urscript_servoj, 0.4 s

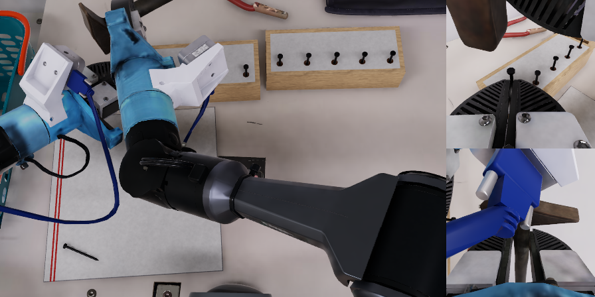R joints 67 124 -90 79 -51 27, 389 172 182, 95 27 -18, 16 9 98, 20. L joints 15 95 -28 71 -53 -29, 362 198 81, 70 -59 -40, -65 -76 0, 2. Camera 1 -1 708, 37 8 -93, 4 -100 -7
servoj([1.1616, 2.1686, -1.5733, 1.3838, -0.8964, 0.4771]) # right
rq_move(202) # right
servoj([0.2575, 1.6638, -0.4893, 1.2397, -0.9321, -0.5128]) # left
rq_move(251) # left

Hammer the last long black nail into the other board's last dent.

servoj([1.1615, 2.1686, -1.5741, 1.3846, -0.8967, 0.4764]) # right
rq_move(255) # right
servoj([0.2563, 1.6820, -0.4835, 1.2191, -0.9414, -0.4820]) # left
rq_move(255) # left
